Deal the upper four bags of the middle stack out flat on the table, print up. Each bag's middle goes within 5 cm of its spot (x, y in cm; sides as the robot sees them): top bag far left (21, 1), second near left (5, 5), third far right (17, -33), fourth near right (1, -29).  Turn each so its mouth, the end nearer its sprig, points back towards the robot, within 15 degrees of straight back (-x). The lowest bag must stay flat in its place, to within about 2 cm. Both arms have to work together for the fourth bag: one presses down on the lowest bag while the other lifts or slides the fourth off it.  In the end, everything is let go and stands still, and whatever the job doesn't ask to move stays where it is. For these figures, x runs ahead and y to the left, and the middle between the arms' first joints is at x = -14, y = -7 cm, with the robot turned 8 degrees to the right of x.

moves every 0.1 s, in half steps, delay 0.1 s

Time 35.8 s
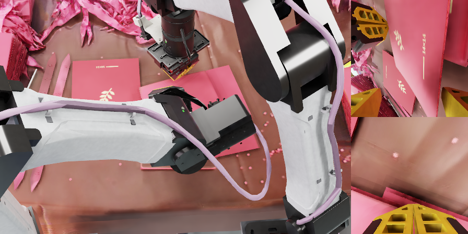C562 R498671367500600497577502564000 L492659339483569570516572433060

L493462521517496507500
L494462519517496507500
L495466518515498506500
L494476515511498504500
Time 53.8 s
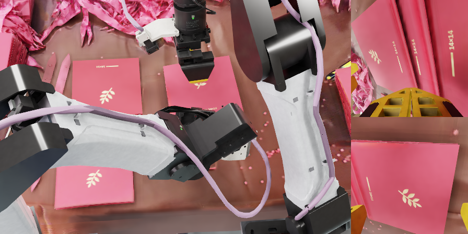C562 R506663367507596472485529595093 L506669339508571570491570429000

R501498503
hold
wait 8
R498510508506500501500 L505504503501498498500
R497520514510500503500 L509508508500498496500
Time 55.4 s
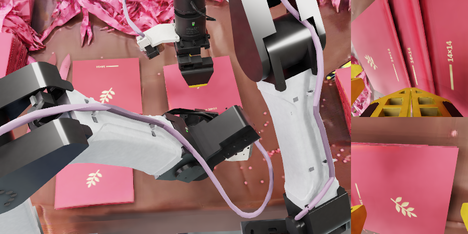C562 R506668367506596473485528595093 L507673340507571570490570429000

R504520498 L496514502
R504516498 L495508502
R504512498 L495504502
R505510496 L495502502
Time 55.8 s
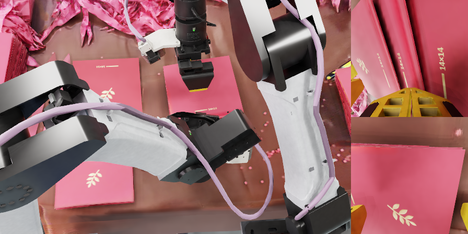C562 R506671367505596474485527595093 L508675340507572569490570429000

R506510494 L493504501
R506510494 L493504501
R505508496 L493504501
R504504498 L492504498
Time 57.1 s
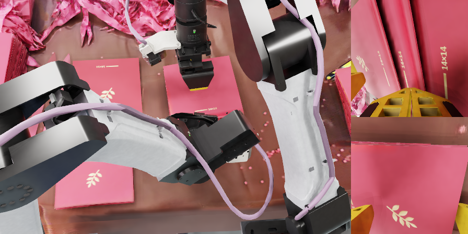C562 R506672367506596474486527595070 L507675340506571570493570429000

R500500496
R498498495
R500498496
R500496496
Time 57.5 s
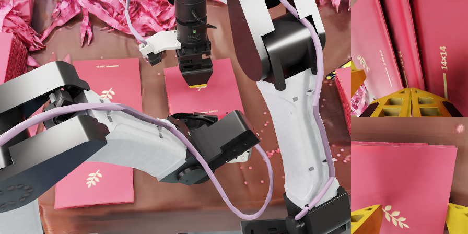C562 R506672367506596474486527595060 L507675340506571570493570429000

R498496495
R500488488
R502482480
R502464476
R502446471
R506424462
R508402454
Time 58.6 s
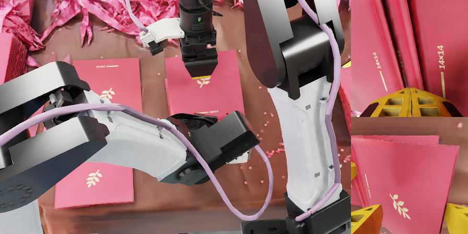C562 R508659364505597477486524596060 L507675340506571570492570429000

R512434394484498496500
R513448392483498497500
R507464431493500501500
R500470468
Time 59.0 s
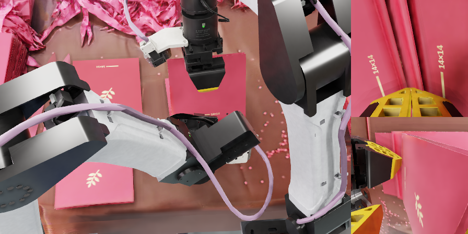C562 R510651350509594468486533593060 L507675340506571570492570429000

R496478491507502504500
R493484496507500504500
R495484497507500504500
R495484497509500505500
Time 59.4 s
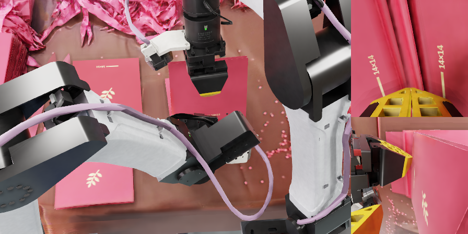C562 R510649347509594467487534593060 L507675340506571570492570429000

R495486497507500504500
R493488501507500504500
R494496503505500503500
R497502505
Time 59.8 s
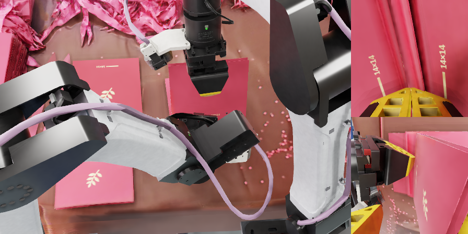C562 R510647346508595469486532594060 L507675340506571570493570429000

R497504505
R497504505
R498502503
hold
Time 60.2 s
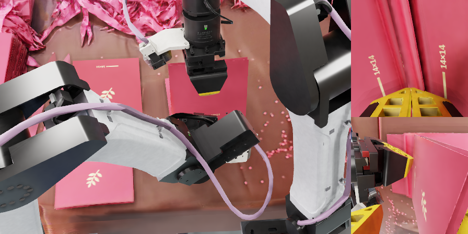C562 R510647347507595470486531594060 L507675340506571570493570429000

hold
hold
R500500500500500500460
R500500500500500500460
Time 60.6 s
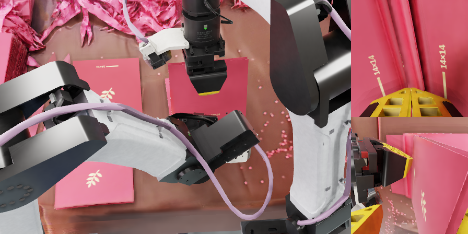C562 R510647347507595470486531594051 L507675340506571570493570429000

R501498498500500500460
R501498498500500500479
R504482500506504501492
R506464497510508503493
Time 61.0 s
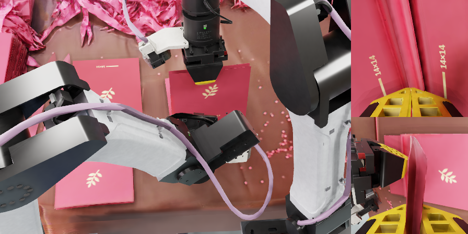C562 R509647347507596471487529595008 L507675340506571570493570429000

R516446504520526502493
R525434509526544499493
R533448528529572493493
R542468547529596489493
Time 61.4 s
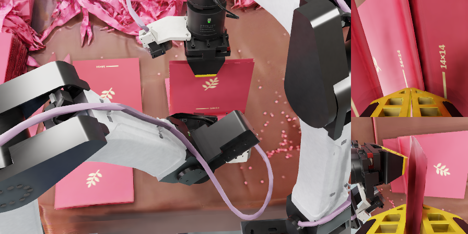C562 R510640348501598480498520598008 L507675340506571570493570429000

R557490553528618491493
R567500552531632494493
R571490549535638504493 L500486500
R569474557541642512493 L500472500
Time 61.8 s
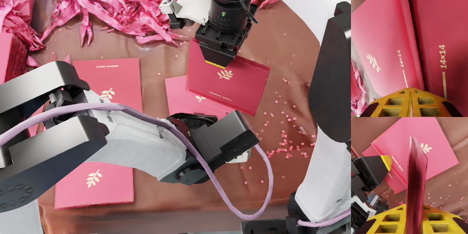C562 R517638352497600491551509586008 L507675340506571570493570429000

R565464564544642523493 L501466498
R563464568545642530493 L503462495500502500500
R562468570542640540493 L508464486499504497500
R560470573541638549493 L511466476500506496500
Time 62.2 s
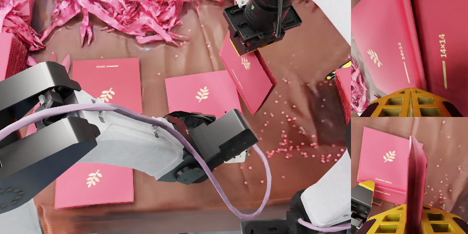C562 R528635356490599513594505534008 L505674340504572569491569429000

R561478574538636558493 L514472467501506494500
R560482573537634565493 L511480460500506496500
R561492574532628569493 L505490464
R563498575530624572493 L496494470501500498500
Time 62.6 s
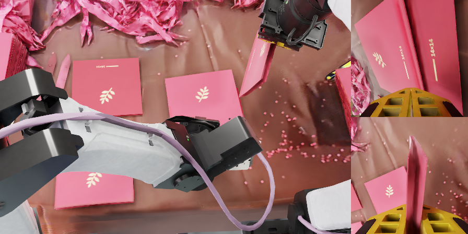C562 R539635362483592535591528469008 L507671335508572569488570429000

R565512571525614569493 L496492482
R566522565524604564493 L496490491
R554534556518580549493 L499486497501496494500
R544540548516562537493 L501486498501496494500
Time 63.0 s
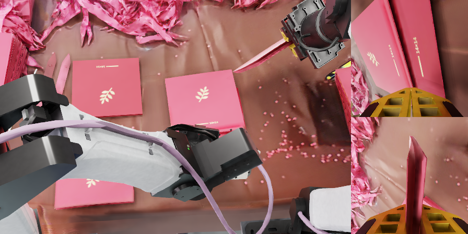C562 R549642366480586548547551428008 L507672332508572569487569429000

R527536541515540522493 L501486498501496494500
R520540534512524511493 L501488498
R514532528509514505493 L501488498
R515522527509508500493 L501494498
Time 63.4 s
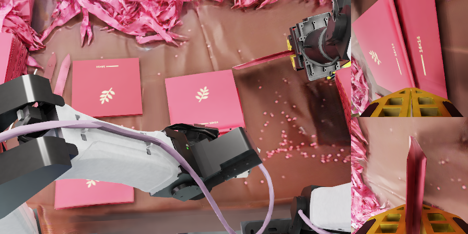C562 R552651367480583551525555420008 L507671332508572569489570429000

R515508527510506499493
R515502527511506497493
R515500522509506496493
R515500522507504495493
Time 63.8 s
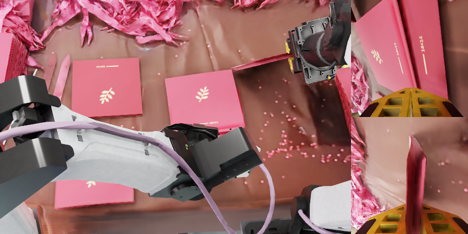C562 R552653367479583552523556420008 L507670332509571570490570429000

R516500521507504495493
R516500521507504495493
R513498517506504497493
R511498513505502496493
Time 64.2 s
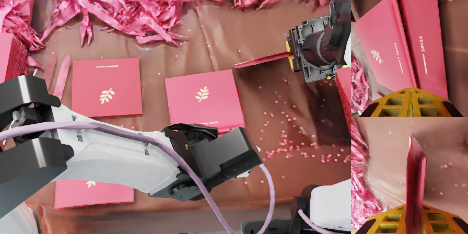C562 R553653369480582554522557421008 L507670332509571570490570429000

R507498508
R504498505
hold
hold
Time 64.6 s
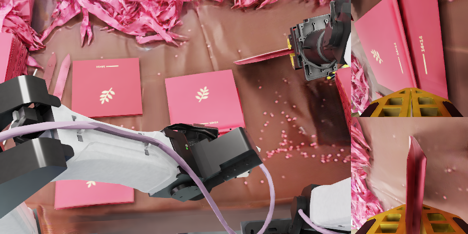C562 R553653370480581555522559422008 L507670332509571570490570429000

hold
hold
hold
hold
R499500502500500500540
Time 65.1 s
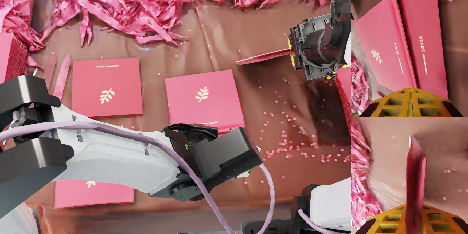C562 R554653370481581555522558422008 L507670332509571570490570429000

R500500504502500501540
R499502506502500501540
R498504508502500501540
R498506508500500500540
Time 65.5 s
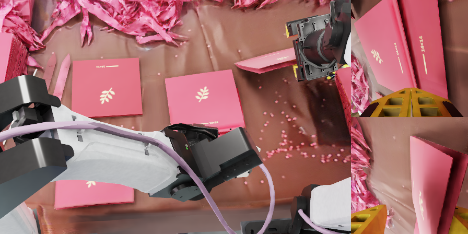C562 R554653370481581555522559422062 L507670332509571570490570429000

R499506506501500498523
R502512505499500497506
R503516506500502496500
R504538505496502495500
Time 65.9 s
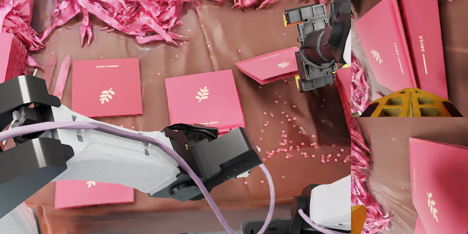C562 R554654371482581555522558422093 L507670332509571570490570429000

R502554504491502495500
R494582490478500494500
R484600479468498496500
R484576479474496497500
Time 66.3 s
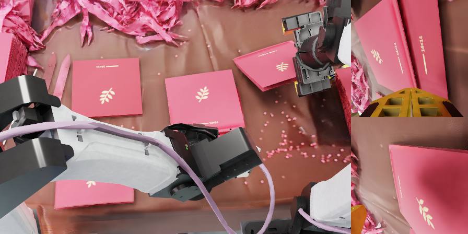C562 R555663372485585550523552418093 L507670332509571570490570429000

R489544482483496497500
R500518468489494496500
R505514447488490493500
R503510430480470486500
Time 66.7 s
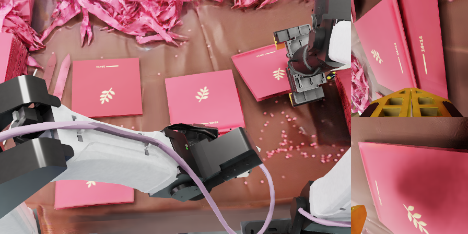C562 R554670369485590542526544414093 L507670332509571570490570429000

R501504422475452479500
R497476436474426469500
R495452451475406463500
R479422481482384460500
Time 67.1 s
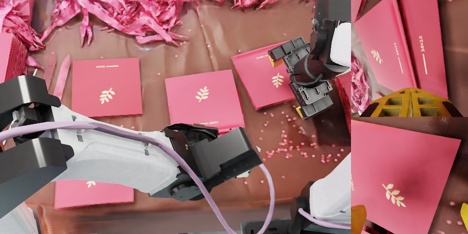C562 R554670361486595529549532419093 L507670332509571570490570429000

R460412493484370459500
R435430489479358460500
R426452481472354464500
R417484471466350467500
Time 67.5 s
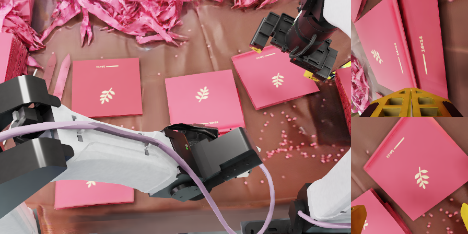C562 R546656366490597522592517465093 L507670332509571570490570429000

R417496469463350472500
R415504468463348479500
R416508470463348484500
R415516468464348491500
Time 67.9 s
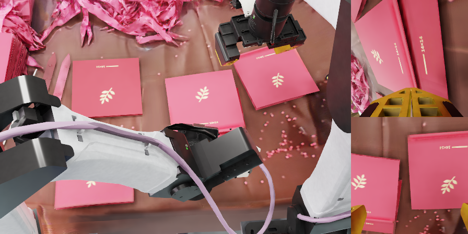C562 R531654366494600504593504537093 L507670332509571570490570429000

R417520464463348497500
R420528464461352503500
R420534464461358508500
R430538461463378509500
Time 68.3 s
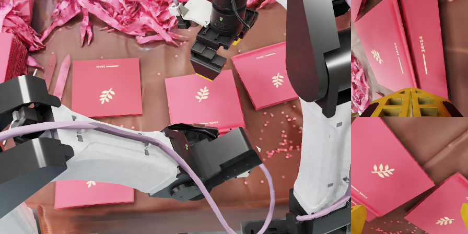C562 R517658367501599490543509590093 L507670332509571570490570429000

R439540454464398512500
R461528451467430509500
R476518454473454508500
R489506459477474503500
